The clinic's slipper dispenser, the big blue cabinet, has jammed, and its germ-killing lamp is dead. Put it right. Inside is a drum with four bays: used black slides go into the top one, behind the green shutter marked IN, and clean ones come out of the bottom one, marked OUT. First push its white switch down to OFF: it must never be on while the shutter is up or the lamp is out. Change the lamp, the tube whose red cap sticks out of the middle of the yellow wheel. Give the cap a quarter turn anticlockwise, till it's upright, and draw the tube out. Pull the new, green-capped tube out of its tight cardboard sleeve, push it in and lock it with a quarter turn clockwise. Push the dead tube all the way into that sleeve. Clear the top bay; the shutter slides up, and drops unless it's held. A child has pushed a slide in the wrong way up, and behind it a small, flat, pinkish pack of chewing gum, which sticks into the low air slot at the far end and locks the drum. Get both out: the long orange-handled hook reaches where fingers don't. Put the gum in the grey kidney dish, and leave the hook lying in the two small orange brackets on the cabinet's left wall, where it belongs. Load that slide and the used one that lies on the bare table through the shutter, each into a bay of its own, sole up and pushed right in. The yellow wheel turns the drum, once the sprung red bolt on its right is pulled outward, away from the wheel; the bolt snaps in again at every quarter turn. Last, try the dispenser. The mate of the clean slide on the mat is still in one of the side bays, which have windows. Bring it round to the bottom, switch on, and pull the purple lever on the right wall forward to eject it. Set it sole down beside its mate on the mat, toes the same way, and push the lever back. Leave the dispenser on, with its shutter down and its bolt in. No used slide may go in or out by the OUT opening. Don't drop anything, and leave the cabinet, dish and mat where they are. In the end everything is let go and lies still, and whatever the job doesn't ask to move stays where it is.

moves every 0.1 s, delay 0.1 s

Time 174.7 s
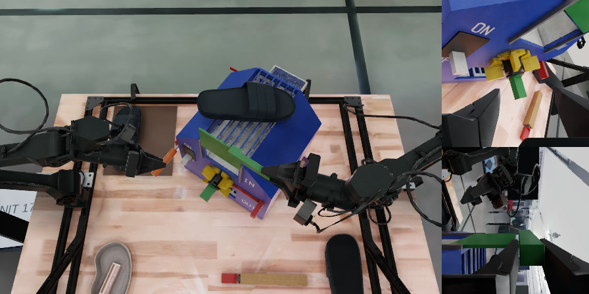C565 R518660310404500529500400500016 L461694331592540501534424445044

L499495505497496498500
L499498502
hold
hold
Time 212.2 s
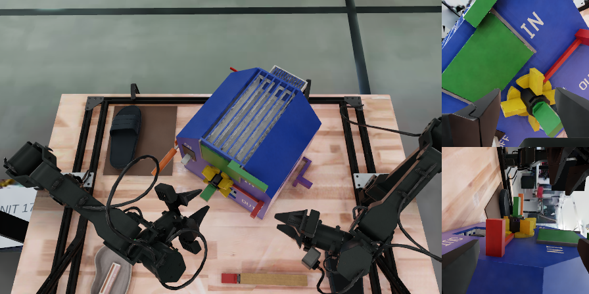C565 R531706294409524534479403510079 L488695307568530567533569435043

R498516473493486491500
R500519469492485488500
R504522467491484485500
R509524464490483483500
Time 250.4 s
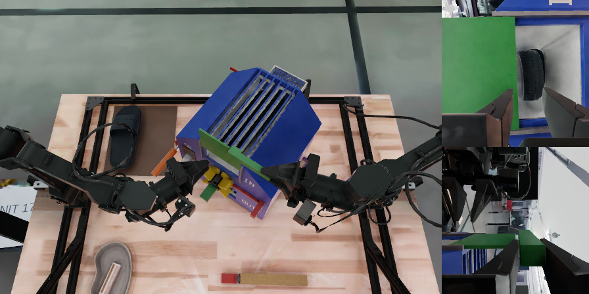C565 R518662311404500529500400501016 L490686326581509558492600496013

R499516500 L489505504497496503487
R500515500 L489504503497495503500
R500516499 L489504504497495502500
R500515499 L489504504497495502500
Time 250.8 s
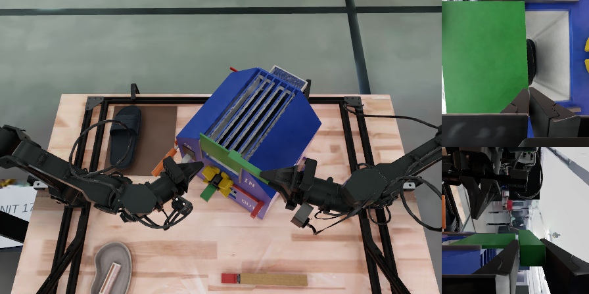C565 R518668311404500529500400501016 L485688327576515563488599491000

R499512499 L491503503498497501500
R499513500 L491503503498497502500
R500513500 L490505503498496502500
R500515500 L489504503497495502500
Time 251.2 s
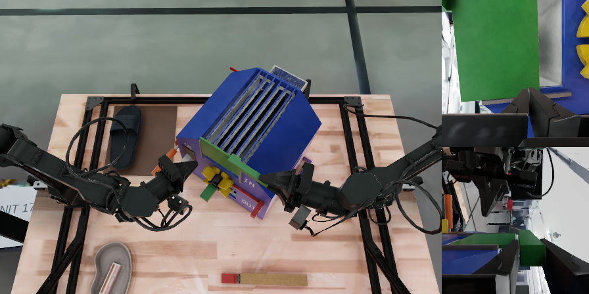C565 R518673311404500529500400501016 L481690329573519566485598488000

R499515500 L489504503497495502500
R499516499 L489504503497496502500
R500515500 L489504504498496502500
R500512499 L491504503498496502500
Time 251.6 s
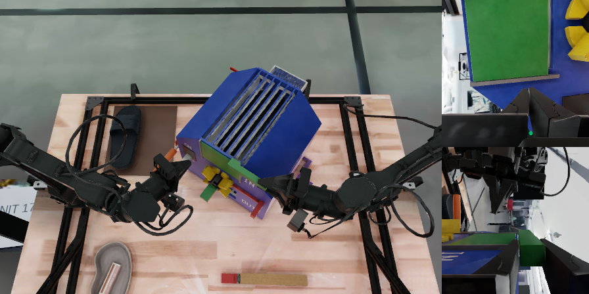C565 R518679311404500529500400501016 L477691330568523570483597484000

R499506500500500499527 L490504503497496502500
R500502500500500499527 L488506504497495502500
R500500499500499500520 L487507505497494503500
L487507505497494503500
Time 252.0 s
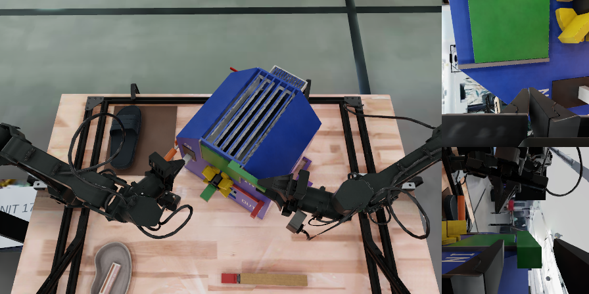C565 R518680310404500529500400501041 L473693331562528573481596479000

L487507504497495503500
R505500497 L491509503498497502500
R510502494 L495511503
R513500492 L498513503499498501500
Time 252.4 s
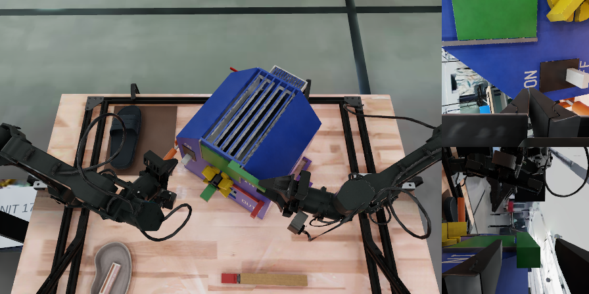C565 R520680309404500528501400501042 L469697333557532575480595475000

R513501492 L498512502
R512501492 L497512502
R512501492 L497512503499498500500
R510500494 L498510503
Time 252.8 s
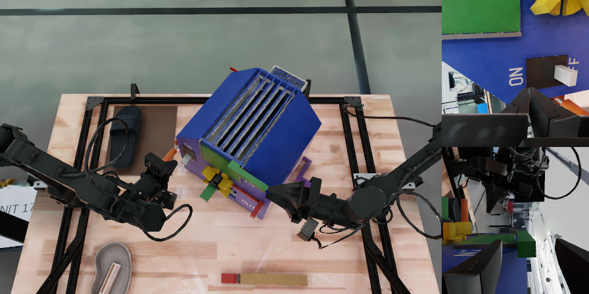C565 R525680305404500528501400501042 L468702334556533576479594474000

R509502496498501499500 L500511502
R509503498497501498500 L501514502
R509502498496501499500 L501515503
R509502498496501499500 L501516503
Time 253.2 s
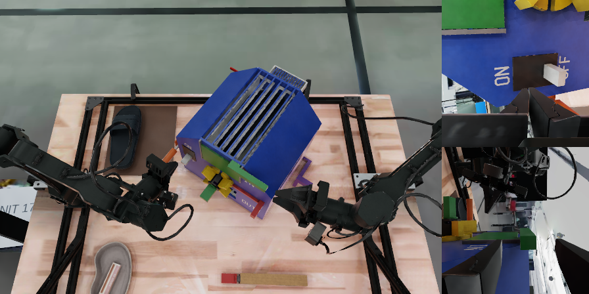C565 R528681304404502529499400504042 L468707335555534576479594473000

R509503497496501499500 L502515502
R509503498496501498500 L502515502
R509502498496501499500 L501515502
R506502498 L500510502
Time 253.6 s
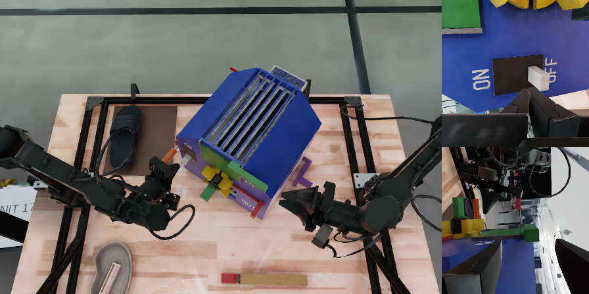C565 R532682303405505530498401510042 L468712336555534576480594473000

R506502499497501499500 L500510502
R507503499496501498500 L501513502
R509503498496501498500 L501515502
R508502498496501499500 L501514502
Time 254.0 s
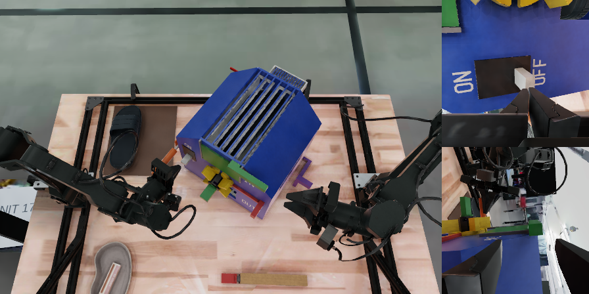C565 R535683302405508531496401515042 L469717337555534576479594473000

R507501498496501500500 L501513502
R507502499497501499500 L501512502
R506501499497501499500 L501511502
R505501498 L500510501
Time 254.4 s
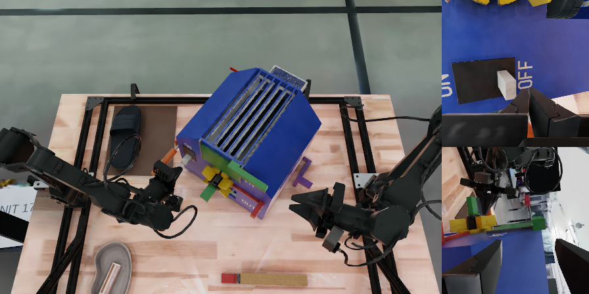C565 R537684301406511531495402519042 L469722337555534576479594473000

R505501498498501500500 L500508501
R504501499 L501506501
R504501500498501499500 L501503501
R505501500497501499500
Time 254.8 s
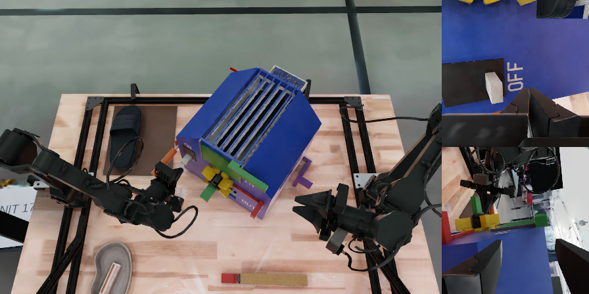C565 R539684301406512532495402521042 L469724338555534576480594473000

R506502499
R505501499498501499500
R504500499498501499500
R504501499
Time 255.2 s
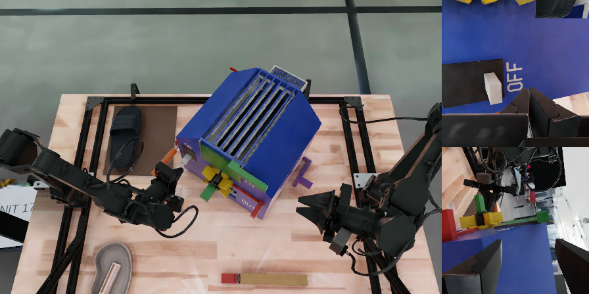C565 R541685300407514533494403525042 L469724338555534576479594473000

R504501499498500500500
R505501499498500499500
R505501499
R504501499498501500500
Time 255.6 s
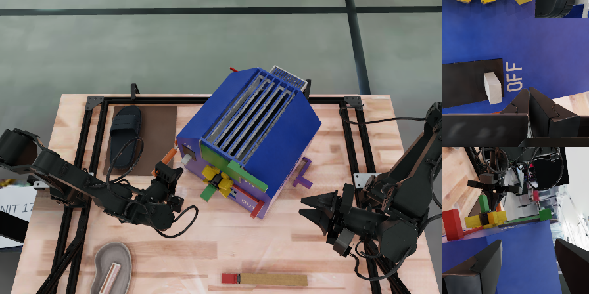C565 R543685300407516533493404528042 L469724338555534576479594473000

R504501499498501500500
R504501499498501499500
R504501499
R504500499498500499500
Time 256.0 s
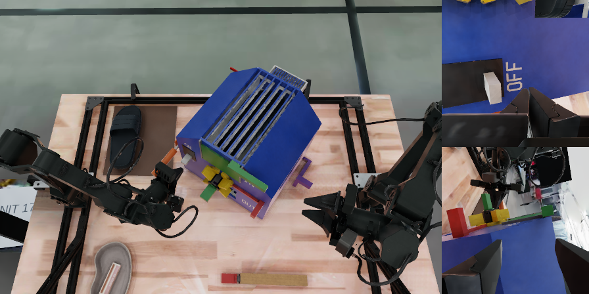C565 R545686299407517533493405530042 L469724338555534576479594473000

R502501499
hold
hold
hold
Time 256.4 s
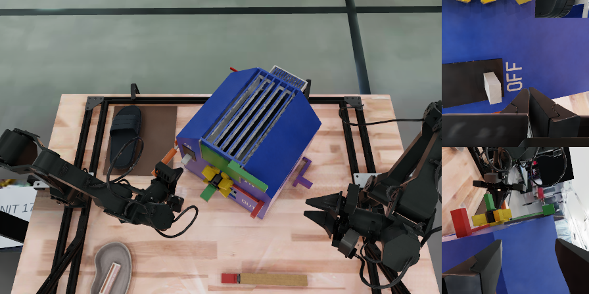C565 R545686299407518533493405531042 L469724338555534576479594473000

hold
hold
L503499505
L506499510
L508498512
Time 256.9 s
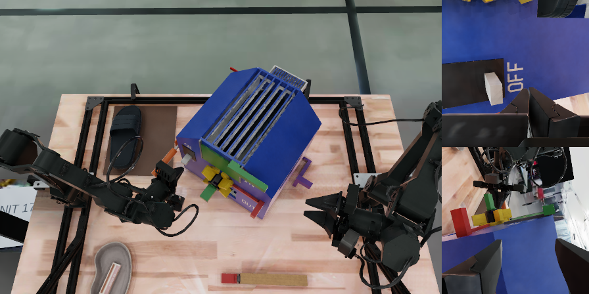C565 R545686299407518533493405531042 L470724340555534576480594473000

L509499512
L505500507
L502493502
L499488500
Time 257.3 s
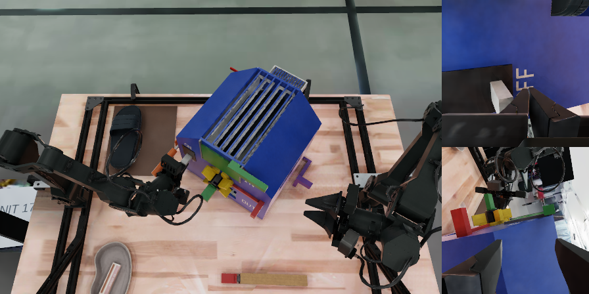C565 R545686299407518533493405531042 L473723343555534576479594473000

L499485500
L500485500
L500484500
L500484500
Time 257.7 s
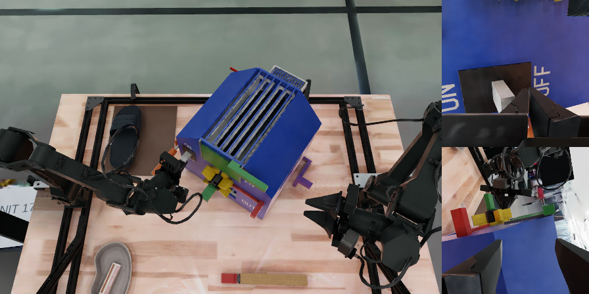C565 R545686299407518533492405531042 L473718343555534576478594473000

L500490500
L499497500
hold
hold
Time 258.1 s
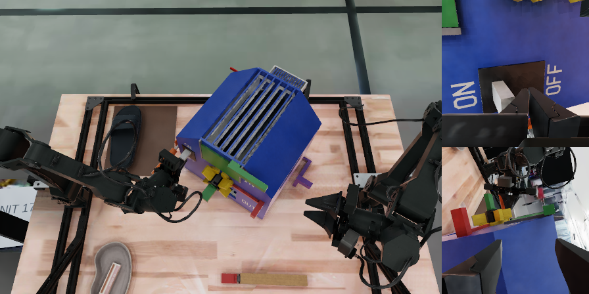C565 R545686299407518533492405531042 L472715342555535576478594473000

L497500496
L494501491
L492501488
L492501489
L491493487500500501540
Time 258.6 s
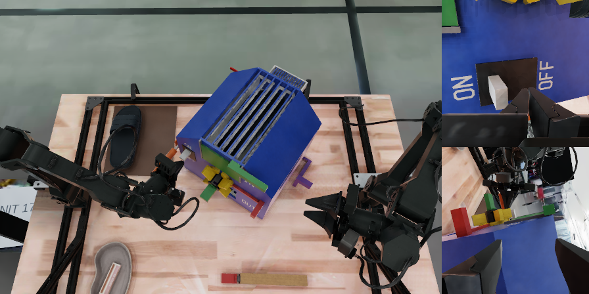C565 R545686299407518533492405531042 L470716339555534576479594473000

L489485485500500501540
L488480483500500500540
L488481484500500500540
L493488491500500499538
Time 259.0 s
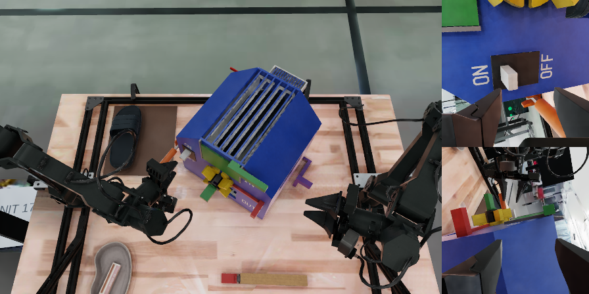C565 R545686299407518533492405531042 L465709332555535576478594473055

L498496497500500499524
L501500500500500500508
hold
hold
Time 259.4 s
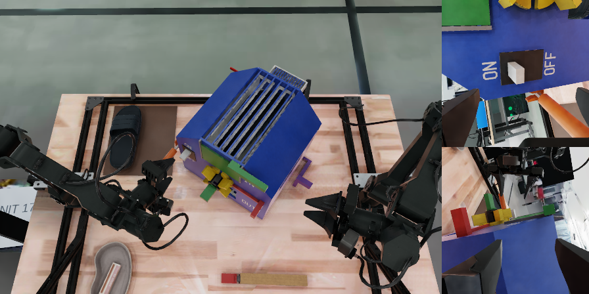C565 R545686299407518533493405531042 L465708332555534576479594473078

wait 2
R500501501
R499504504497501500500
R499509507493502499500
R498514510489503498500
R498519514486504497500
R499523517483505497500
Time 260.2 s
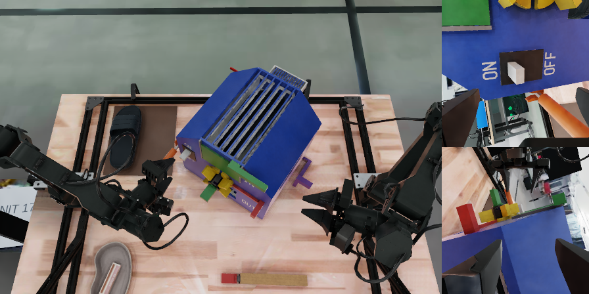C565 R544691303409525534492410544042 L465708332555534576479594473078

R501526520481507496500
R502529522479510495500
R505531523476512495500
R508534524475514495500
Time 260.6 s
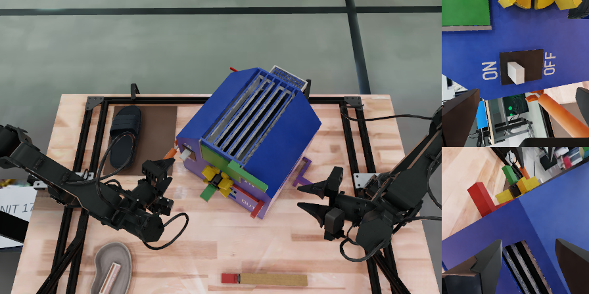C565 R545702312416541536494427569042 L465708332555534576479594473078

R512535524474516495500
R515535523473517495500
R518535522474519495500
R520534520474521494500
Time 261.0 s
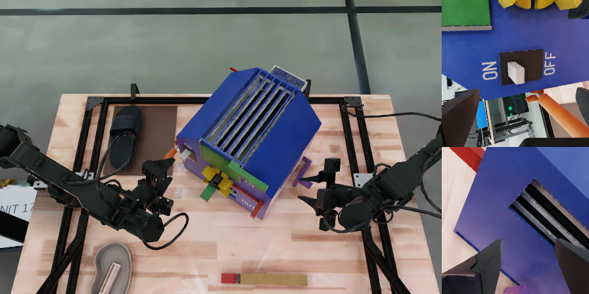C565 R551716321429559537510457590042 L465708332555534576479594473078

R522531517476522494500
R522529514477522495500
R521526511479521496500
R521523510481520497500
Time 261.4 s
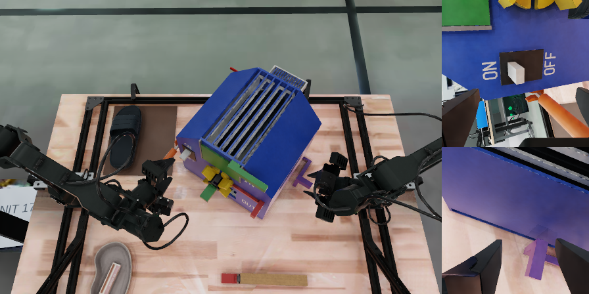C565 R560728327445576535537485592042 L465708332555534576479594473078

R519519507484518497500
R515515504487515497500
R511511502491511498500
R507506502495507499500
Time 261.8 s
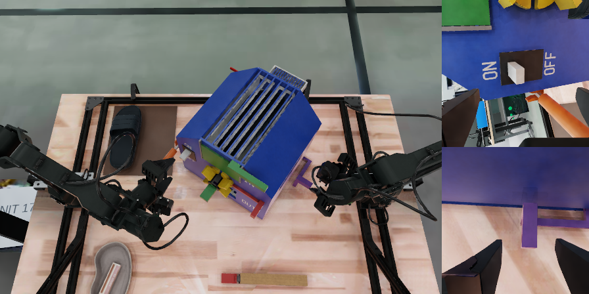C565 R567734329455584531556499583042 L465708332555534576479594473078

R503502501498503500500
hold
hold
hold
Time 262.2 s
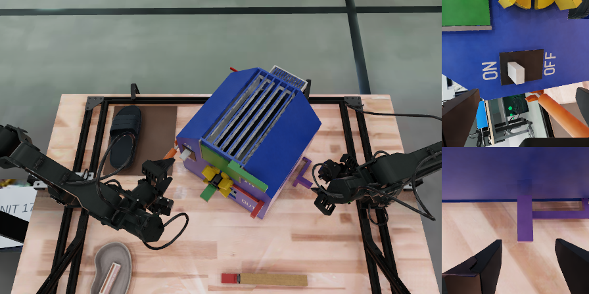C565 R567734330456584531558501582042 L465708332555534576479594473078

hold
R497505502500500500494 L500500497498500499500
R494510503500500500494 L500501494495499498500
R492513504 L500501493494499498500
R493513504 L501501493493499498500
R493512504 L501501493494499498500
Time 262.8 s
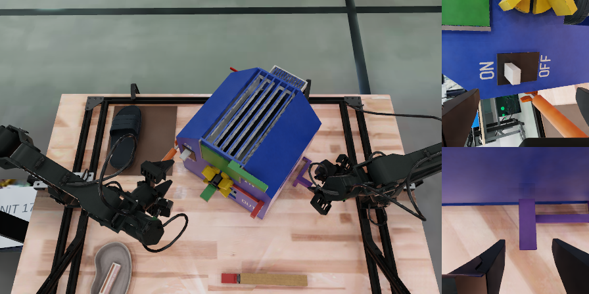C565 R565739331456584531558501581037 L465708330554538575482592466078

R493512503 L501501493494499498500
R491510499500500500485 L501501490491498497500
R490508495500500500485 L501502487488498496500
R489506492500499500490 L501502486488498496500
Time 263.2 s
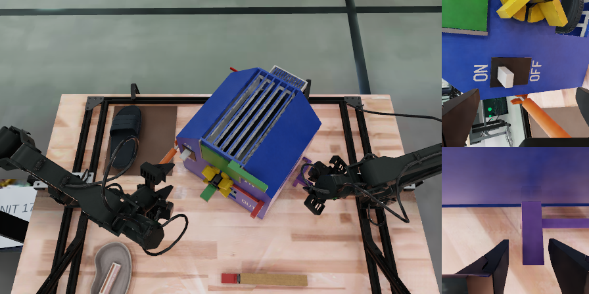C565 R562743331456584531558501582023 L465708326554545571487588454078

R490504490 L501502487489497496500
R490500488 L501502487489496497500
R491499488 L501503487488496497500
R494499492 L500501492492497498500
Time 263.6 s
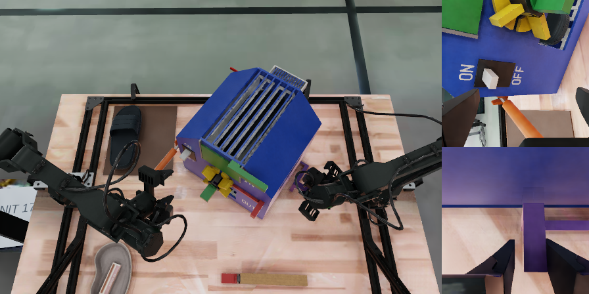C565 R558744327456584531557500582021 L465709320553553566494580440078

R494500492 L501501491493497498500
R492500489 L501502489491496498500
R491499487 L501502487489496497500
R494499491 L500501492492497498500
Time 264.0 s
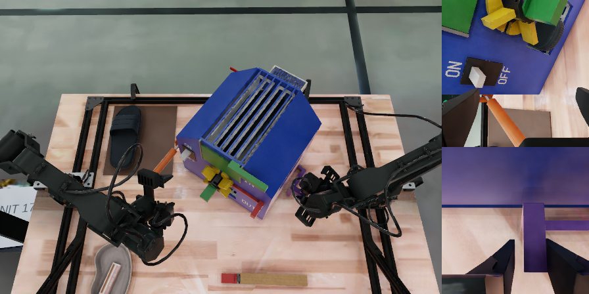C565 R556744323456584531557500582021 L465710316551559562500572431078

R493499491 L500501491492496499500
R492500489 L501502489490495499500
R491499488 L501502488489494498500
R494500492 L501502492493497499500
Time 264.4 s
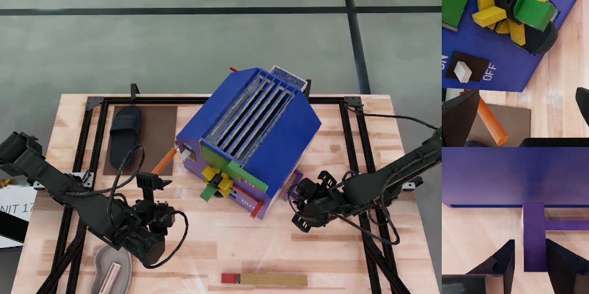C565 R553744319456584531557500582021 L466710312549566557506563423078

R494499491 L501502492493496499500
R492499489 L501504490492495499500
R491499487 L501503488489493498500
R494500492 L500502491493496499500
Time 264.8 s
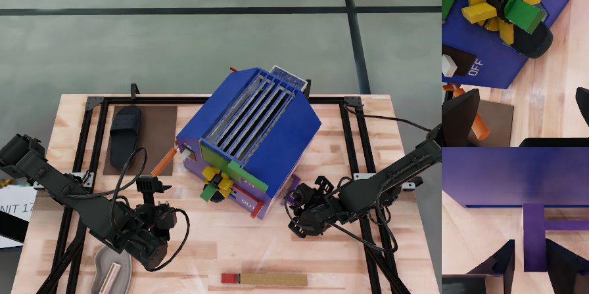C565 R550744315456584531557500582021 L466711309546571553513554417078

R493499491 L500504492493496500500
R492500489499500501500 L501506491492494499500
R490499487 L502506489490493499500
R494499491 L501504493493495499500
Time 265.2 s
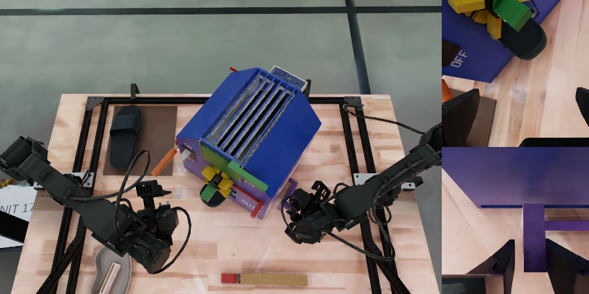C565 R548744312455584530557501582021 L466713305543576549521544413078

R494499491 L501505493493495500500
R492499490 L502507492492493500500
R491499487 L502508491490492500500
R494499491 L501505494494495500500
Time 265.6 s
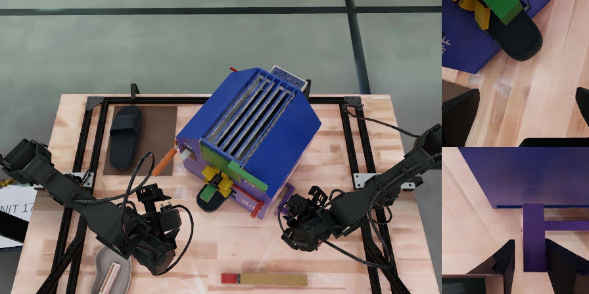C565 R545744308455584530557501582021 L467715302539581544529534411078

R494499491 L501506495494495500500
R492500489 L502508494493493500500
R491500487 L503510493491491500500
R494499491 L502507496494494500500
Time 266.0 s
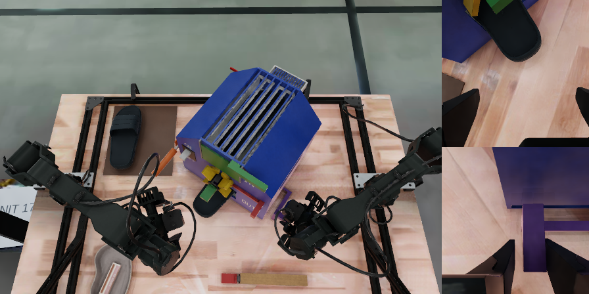C565 R542744304455584530557501582021 L467718300535585539537526411078

R494500492 L501507496494494500500
R492500489 L502509495493493501500
R491499487 L502511495491491501500
R494498491 L502508497494494501500
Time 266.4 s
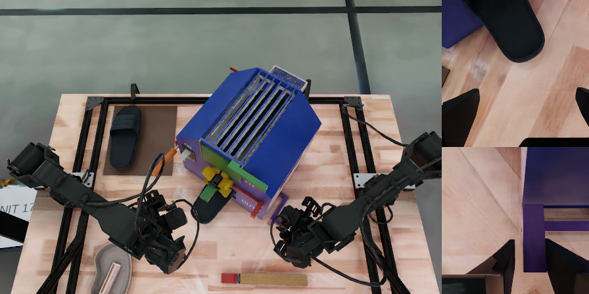C565 R539744300455584531557501582021 L468722298530589534546518413078

R494499492 L502507496495494501500
R492500489 L502509496493492501500
R491500487 L502511495492491501500
R494500491 L501508497495494501500
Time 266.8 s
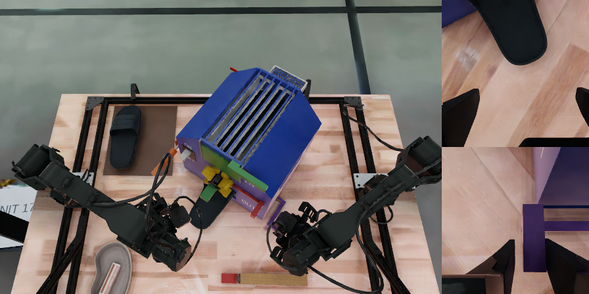C565 R537744296455584531557501582021 L469725297526592529555511417078

R494499492 L501507497495494501500
R494499490 L502507497494493501500
R493499489 L502509496494492502500
R493499490 L502508496495493502500
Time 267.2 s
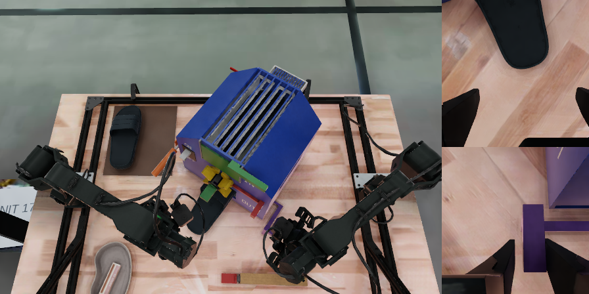C565 R534744293455584531557500582021 L469728295522594525563506422078

R494500491 L501507497495493501500
R495500492 L502506497496494501500
R494499493 L501506498496494501500
R495500493 L501505498497495501500
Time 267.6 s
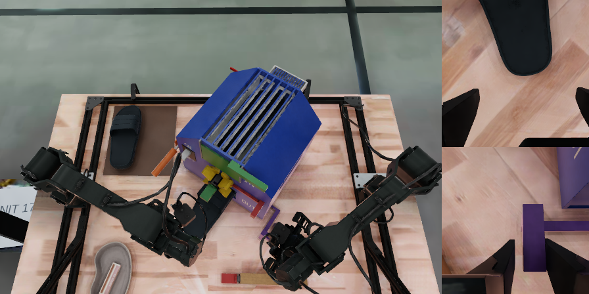C565 R532744290455584531557500582021 L470731294518596521569503428078

R496500494 L501505499497495502500
R496500495 L501505498497496501500
R497499495 L501504498498497501500
R497499496 L500504498498498501500
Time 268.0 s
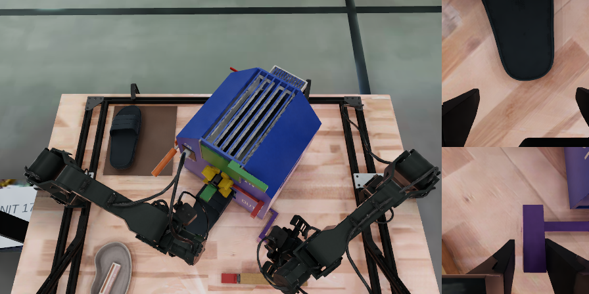C565 R531744288455584531557500582021 L470732294515597519573502432078

R497500496 L500503498498497501500
R497499496 L500503498498497501500
R497500496 L501504499498497501500
R497500496 L501503499498497501500
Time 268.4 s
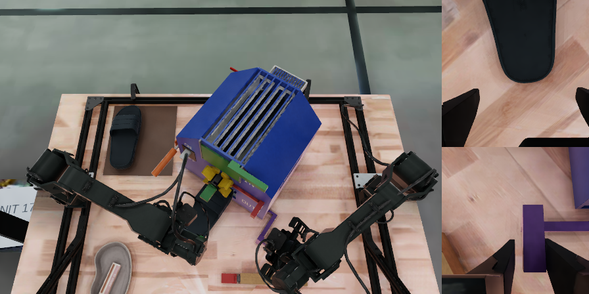C565 R530744287456584531557500582021 L470733293513598517576501435078

R496500495 L501503499498497501500
R497500495 L501504498498497501500
R497499495 L500504499498497501500
R497499496 L500504499498496501500
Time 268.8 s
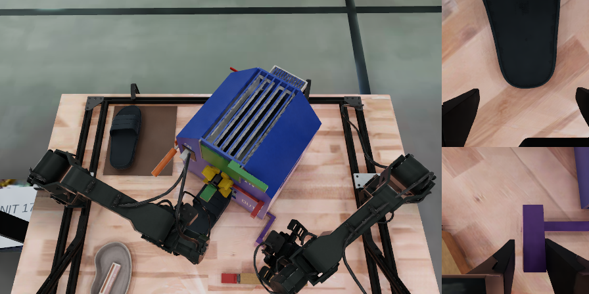C565 R529744285456584531557500582021 L471735292511598515579500438078

R497500496 L501503499498497501500
R497500497 L500503499
R499500498
hold
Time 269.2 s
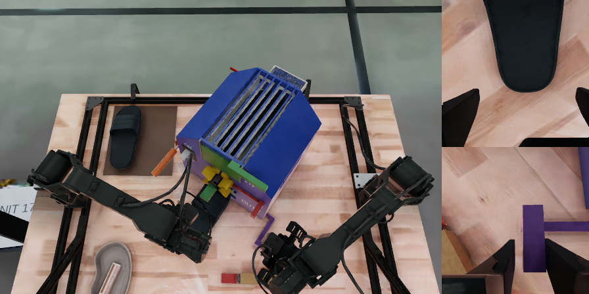C565 R528744284455584531557500582021 L471736292510599513581500441078

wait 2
R502500503 L501506500500498500500
R504500506 L502512500
R506501508 L503515500500497500500
R506501508 L503515500
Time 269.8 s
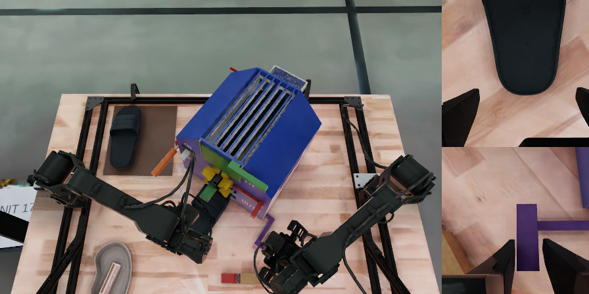C565 R529744285455584531558501582021 L471739292510599513582500442078

R505501509 L503514500500497500500
R504500507 L502510500
R505500507 L502510501
R507501510 L502512502500499500500
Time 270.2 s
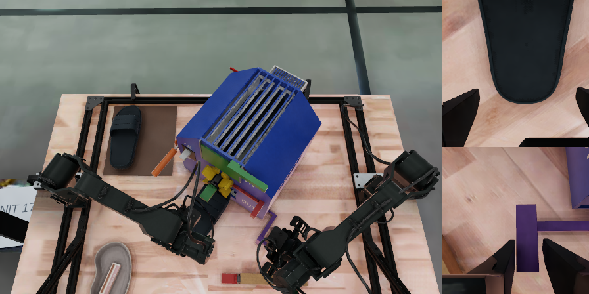C565 R531743288455584531558501582021 L472744292509599514583500445078

R508502513 L502515502
R507501510 L502512501500498500500
R508501510 L502511501
R509502512 L501512502
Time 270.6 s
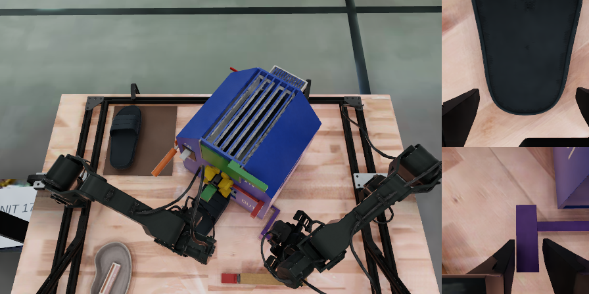C565 R534744292455584531558501582021 L473749292509599514584500446078

R509501513 L501512502
R506501510 L501509502
R507501510 L501509501
R508501511 L501511501
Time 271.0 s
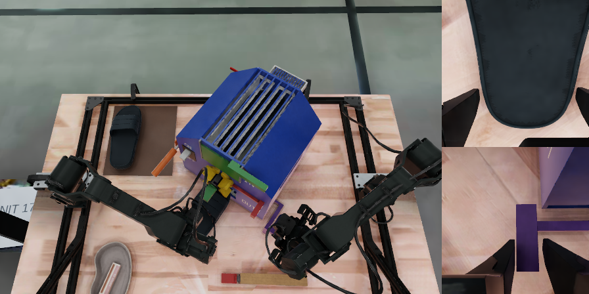C565 R537744297455584530558501582021 L473753293509599514584500446078

R509501513 L501513502
R507501510 L501509502
R507501510 L501504501
R507501511
